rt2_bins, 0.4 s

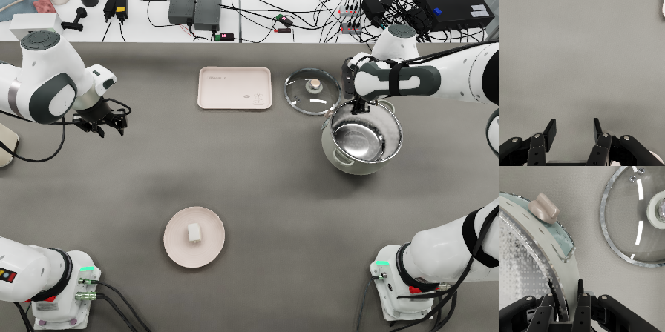R 543 -434 129, -2 0 -100, 100 -3 -2, 22. L 384 374 243, -1 0 -100, 13 -99 0, 54. Camera -77 -10 1032, 40 -3 -92, -2 -100 3

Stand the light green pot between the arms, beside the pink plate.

0 128 128 128 128 128 128 255 128 128 128 128 128 128 100
